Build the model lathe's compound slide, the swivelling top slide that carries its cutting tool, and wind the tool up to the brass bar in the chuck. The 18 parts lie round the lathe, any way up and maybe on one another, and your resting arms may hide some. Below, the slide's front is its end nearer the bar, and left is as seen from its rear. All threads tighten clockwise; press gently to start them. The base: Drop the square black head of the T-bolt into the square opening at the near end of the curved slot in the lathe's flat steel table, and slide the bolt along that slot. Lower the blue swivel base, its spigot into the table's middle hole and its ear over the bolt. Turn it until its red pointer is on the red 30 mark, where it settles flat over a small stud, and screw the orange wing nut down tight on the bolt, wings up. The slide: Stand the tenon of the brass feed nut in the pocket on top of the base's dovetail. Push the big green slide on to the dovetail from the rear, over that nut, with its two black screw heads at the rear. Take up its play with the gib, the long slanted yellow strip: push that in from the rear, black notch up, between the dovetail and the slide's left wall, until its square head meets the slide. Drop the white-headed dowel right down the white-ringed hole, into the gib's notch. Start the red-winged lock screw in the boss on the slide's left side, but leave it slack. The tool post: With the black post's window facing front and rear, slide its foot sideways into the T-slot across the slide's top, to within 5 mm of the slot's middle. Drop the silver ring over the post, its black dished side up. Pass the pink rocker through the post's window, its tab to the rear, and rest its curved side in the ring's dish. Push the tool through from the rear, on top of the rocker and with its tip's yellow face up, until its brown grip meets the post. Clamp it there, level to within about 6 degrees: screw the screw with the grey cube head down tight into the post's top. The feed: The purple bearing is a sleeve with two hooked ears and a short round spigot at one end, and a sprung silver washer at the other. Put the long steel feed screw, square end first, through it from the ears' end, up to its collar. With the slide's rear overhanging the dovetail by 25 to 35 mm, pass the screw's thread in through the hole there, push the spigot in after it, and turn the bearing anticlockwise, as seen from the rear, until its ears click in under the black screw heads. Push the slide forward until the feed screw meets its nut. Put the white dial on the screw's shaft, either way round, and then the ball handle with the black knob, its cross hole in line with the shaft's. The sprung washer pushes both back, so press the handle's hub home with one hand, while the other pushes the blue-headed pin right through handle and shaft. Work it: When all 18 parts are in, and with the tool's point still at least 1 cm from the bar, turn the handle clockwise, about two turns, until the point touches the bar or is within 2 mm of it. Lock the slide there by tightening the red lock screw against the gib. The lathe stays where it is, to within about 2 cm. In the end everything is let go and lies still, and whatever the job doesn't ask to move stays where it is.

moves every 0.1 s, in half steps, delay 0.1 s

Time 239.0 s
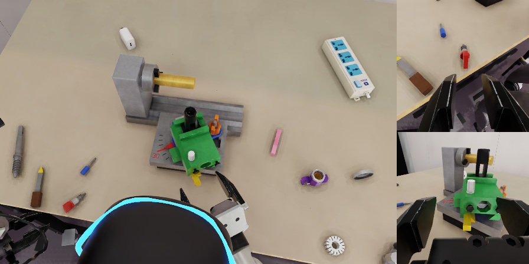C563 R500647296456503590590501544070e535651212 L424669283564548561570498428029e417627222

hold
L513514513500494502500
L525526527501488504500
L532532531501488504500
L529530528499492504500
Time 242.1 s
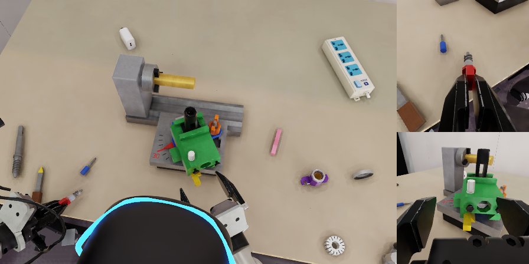C563 R500647296456503590590501544070e535651212 L432669292558550565575500433007e417627222

hold
hold
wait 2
L520496506482504486494
L540492513466506471494
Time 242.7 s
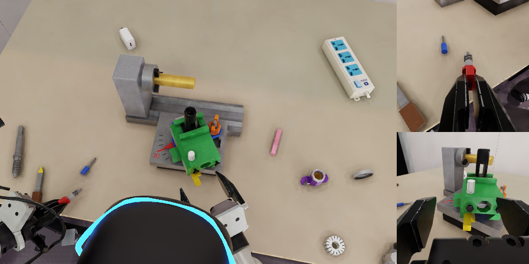C563 R500647296456503590590501544070e535651212 L432669293558549565575500433007e416626223

L558490519453508458494
L564488520447506451494
L566490517442506448494
L563490516440506448494
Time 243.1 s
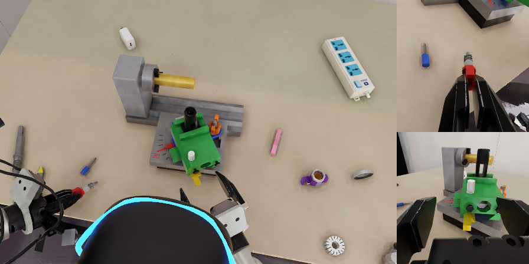C563 R500647296456503590590501544070e535651212 L443666297574548547566462435007e412625234

L563490516440506448494
L561490514439506451494
L561492514438508449494
L561492512439508451494
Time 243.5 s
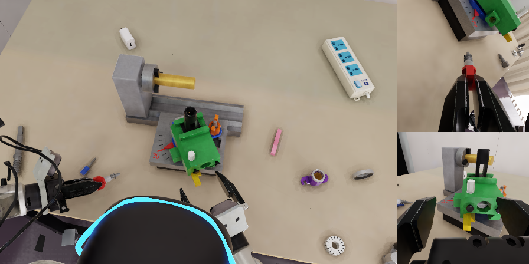C563 R500647296456503590590501544070e535651212 L453663301587537532549430447007e411627246

L561494512439508451494
L560492510437510451494
L561492514439510451494
L559492515439510453494
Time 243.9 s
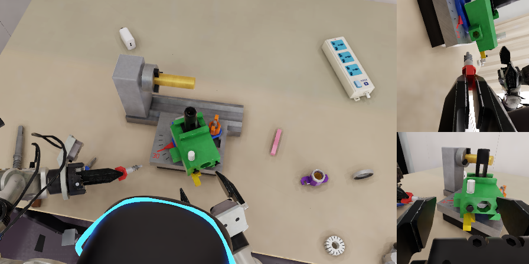C563 R500647296456503590590501544070e535651212 L464661305597517518522406473007e415632259

L555494516453508466494
L551496517468506477494
L533496509483504490494
L517496504493502496494
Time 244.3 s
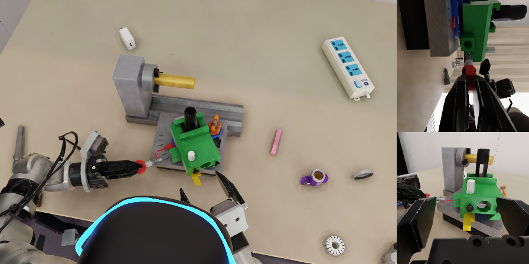C563 R500647296456503590590501544070e535651212 L473660308599501512502400497007e422637268

L507494502
L505492503
L505492503
L505492503
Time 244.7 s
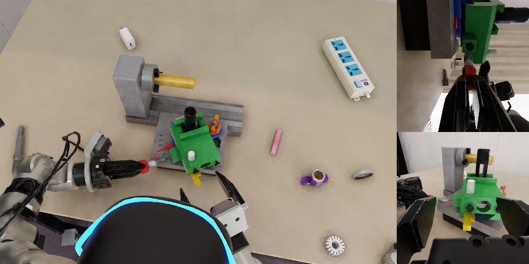C563 R500647296456503590590501544070e535651212 L474660308599501512501400499007e423638269

L505494503
L504496501
hold
hold
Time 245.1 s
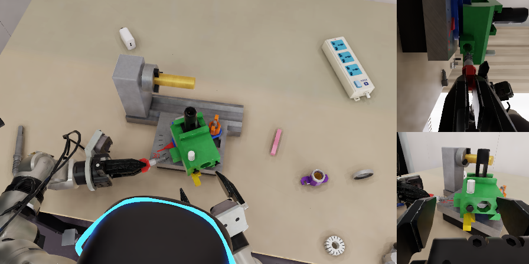C563 R500647296456503590590501544070e535651212 L474660309599500512501400498007e424638269

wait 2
L511500504
L520500507
L518500508
L514500507
L512500507
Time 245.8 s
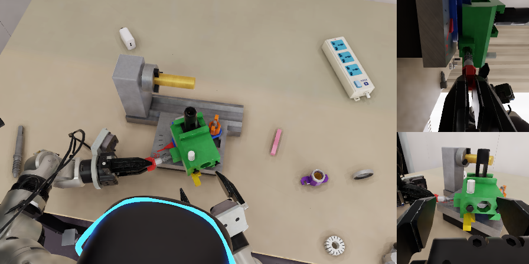C563 R500647296456503590590501544070e535651212 L478660309599500511500400498007e425639270

L508500506
L505498505
L505500505
L512500505
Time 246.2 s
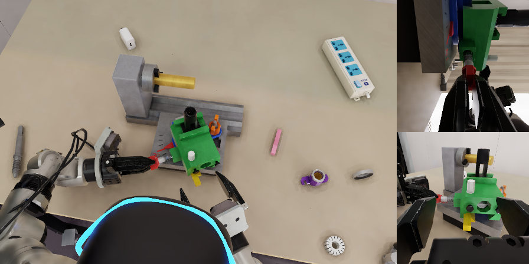C563 R500647296456503590590501544070e535651212 L479660310599500511501400498007e426639271

L514498507
L512500507
L507498504
hold
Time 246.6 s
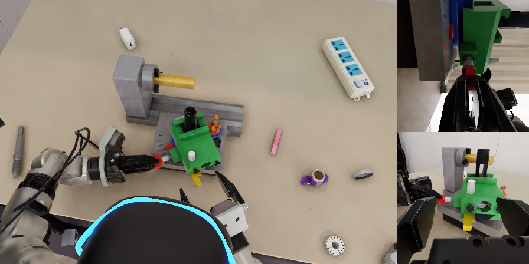C563 R500647296456503590590501544070e535651212 L481660311599500511501400499007e427640271

hold
hold
hold
L505498503
L511500504
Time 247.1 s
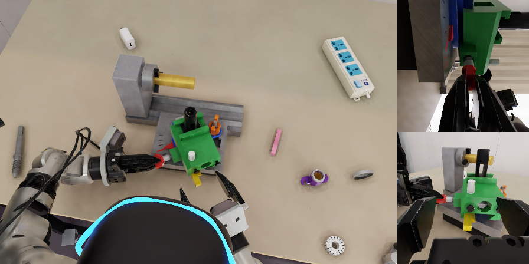C563 R500647296456503590590501544070e535651212 L481660311599501511501400498007e427640271

L515500505
L516498506501498498494
L511500504525498509494
L507500502549498517494
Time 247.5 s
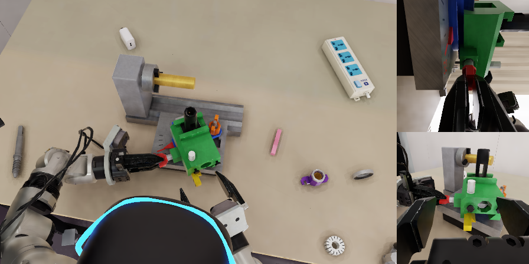C563 R500647296456503590590501544070e535651212 L483660312599501512501400497007e427641270

L507500502579500530494
L507500504595500537494
L507500504604500541494
L507500504607500542494
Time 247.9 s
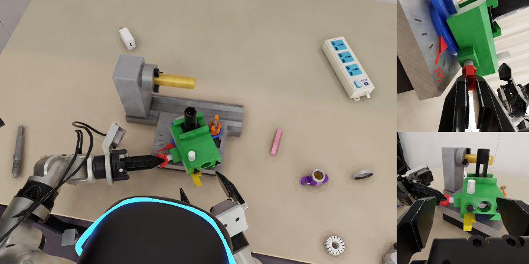C563 R500647296456503590590501544070e535651212 L483660312598511515517411457007e424641266

L505498505607500544494
L505498505607500542494
L505498505607500542494
L505498505607500542494
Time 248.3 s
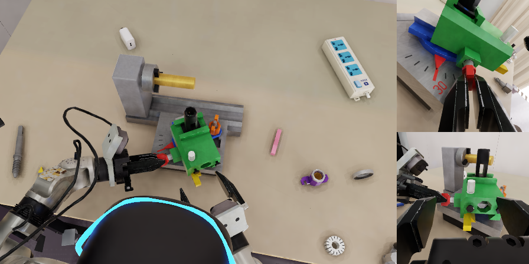C563 R500647296456503590590501544070e535651212 L484660312594522526533457416007e421641259

L505496505607502544494
L505496503607500544494
L505498503607500544494e508516471
L505498503607500542494
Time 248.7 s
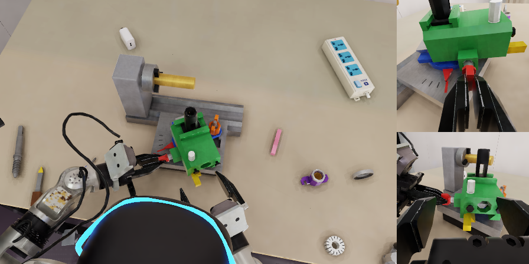C563 R500647296456503590590501544070e535651212 L484660312587525543535529411007e421643254

L505498503607500544494
L505498503607500544494
L503498503607500542494
L502498501605500543494
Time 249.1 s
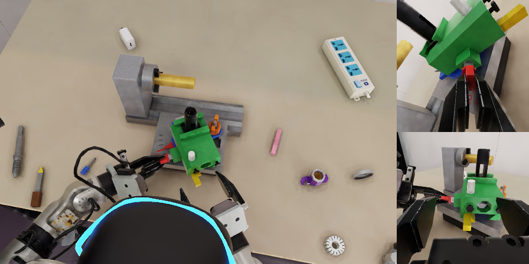C563 R500647296456503590590501544070e535651212 L484660313583517554523577440007e422645250

L504498501571500528494
L504498499535500516494
L504500499510500506494
hold
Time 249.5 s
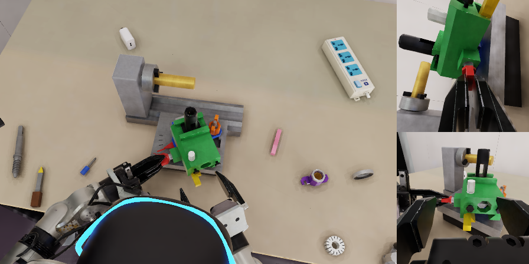C563 R500647296456503590590501544070e535651212 L484660313581509558510596472007e423646249

hold
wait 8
L504498501536500514494
L504498501570500526494
L504498501577500531494
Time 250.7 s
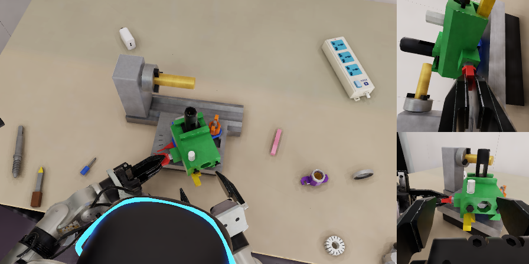C563 R500647296456503590590501544070e535651212 L484660313581506559506598482007e423646249

L504498499566500527494
L504500499539500517494
L502500501518500508494
L502500501507500502494
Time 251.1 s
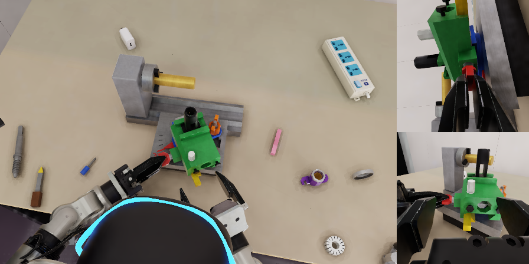C563 R500647296456503590590501544070e535651212 L484660313581497559493599515007e425647249

hold
hold
hold
hold
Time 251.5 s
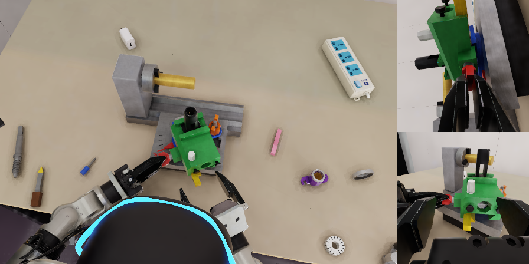C563 R500647296456503590590501544070e535651212 L484660313581496559492598516007e425647249

hold
R527498475498514519490 L502500500502500501514
R554496450497528538490 L502500500502500501509
R579488436498542554494 L481502482500502502506
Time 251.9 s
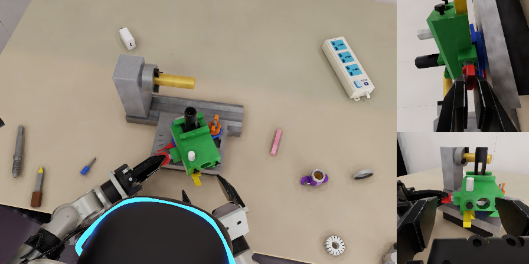C563 R502648294459503591591506540064e534650208 L484659313580496560492598517012e424647249

R586476438504546559500 L458506461
R590480446504548561500 L455488466477500499540
R589486452502548559500 L467468483458496496540
R590496462500548560500 L488448503438494490540
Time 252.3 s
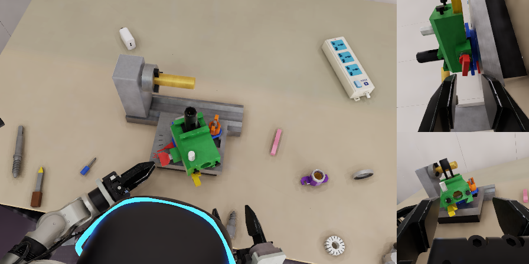C563 R516646283487495599591539514061e526641193 L478660309580502560489599510039e420643245

R587500469498548560500 L499444513427494489522
R587504477498550562500 L504442518421492488510
R586508482496548563500 L504442518419492488500
R586512488496548563500 L504446516419490488500
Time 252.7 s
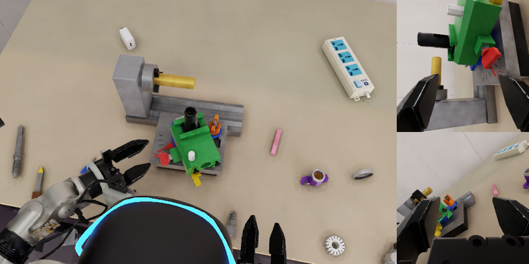C563 R531646278517497598572569490061e520638189 L477651312577524559494595470070e416637248

R583514493494548563500 L504448516420490490500
R580518499494546563500 L502452516418490491500
R579518502494546561500 L499454515416490491500
R578522508492546562500 L499458513414490492500
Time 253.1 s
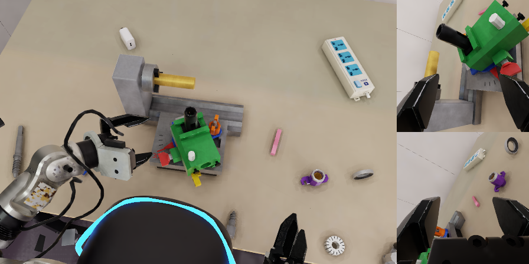C563 R546648277544510589536589472061e518641192 L479640316577544547501573432070e415630260

R577524511492546562500 L495460515414488494500
R576526517492544562500 L495464515412488494500
R578530516490546562500 L494466516410488495500
R579534522490548562500 L492472516419488497500
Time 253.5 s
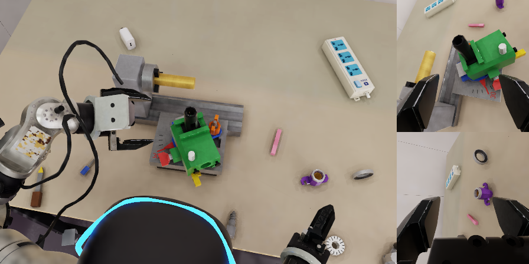C563 R560650281559531574494594466061e520651207 L481629318578558526505535407070e419621274

R578540527489550564500 L489478515430488498500
R577544537489550564500 L490494511454490499500
R576548543487550565500 L491502506477492499500
R574552559487550565500 L491504504492496500500
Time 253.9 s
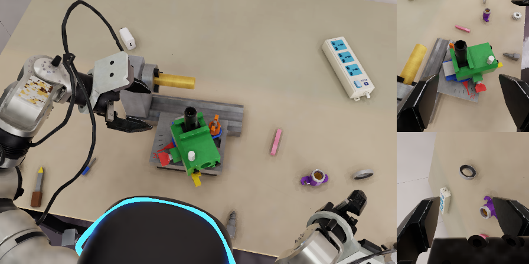C563 R573654289562555557451583473061e527655232 L481625320577563509510501401070e424613283

R574552569487550565500 L495496505
R565550565487544557500 L495494505
R554548555487538550500 L496492507
R530536530491524531500 L497492505
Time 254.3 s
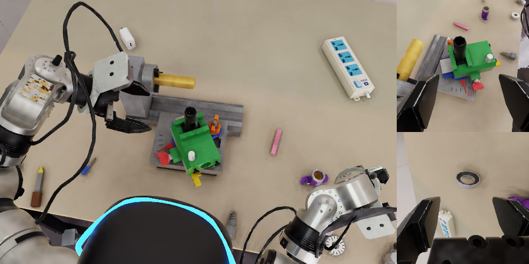C563 R586662302549579536418556490061e535645256 L480626320577563507511498401070e425613283

R511520512495510515500 L497494505
R500506502 L499496502
R502490508
R502488508
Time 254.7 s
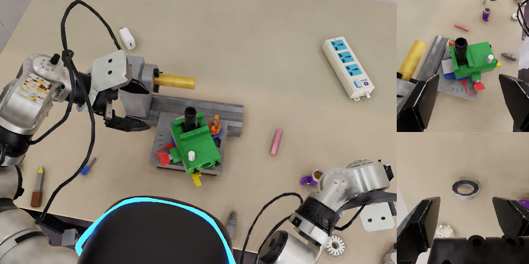C563 R587666303544584531413549493061e537640260 L480625321577563508511498401070e425613283

R502488508
R502490508
R500492508
R501494506
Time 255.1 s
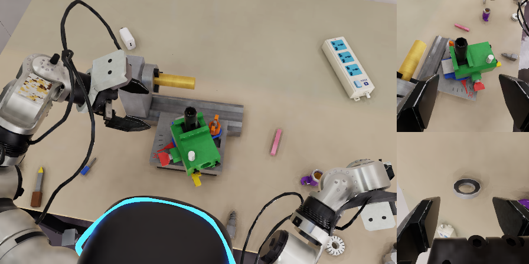C563 R588665303545583532413549493061e537640261 L480625321577563508511498401070e424613283

R500496502
hold
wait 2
R506522509498498500500
R512544518498494500500
